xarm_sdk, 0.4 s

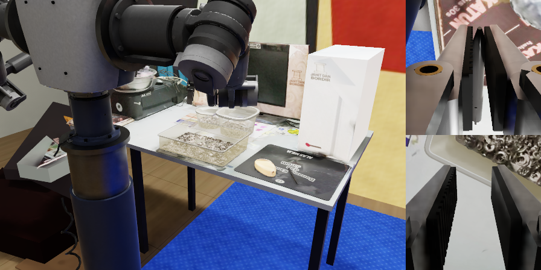R 478 16 171, 9 23 -97, -89 -41 -18, 20. L 351 486 75, -1 -48 -88, 100 6 -5, 6. Camera -541 -698 539, 78 50 -39, 54 -84 0
right.set_servo_cartesian([478.1, 16.2, 170.6, -169.6, 9.7, -63.5])
right.set_gripper_position(229)
left.set_servo_cartesian([350.5, 485.6, 74.9, -176.9, 28.6, 94.7])
left.set_gripper_position(72)

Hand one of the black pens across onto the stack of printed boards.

right.set_servo_cartesian([478.1, 16.3, 170.6, -169.6, 9.7, -63.5])
right.set_gripper_position(246)
left.set_servo_cartesian([343.3, 544.3, 58.5, -180.1, 28.1, 91.8])
left.set_gripper_position(10)
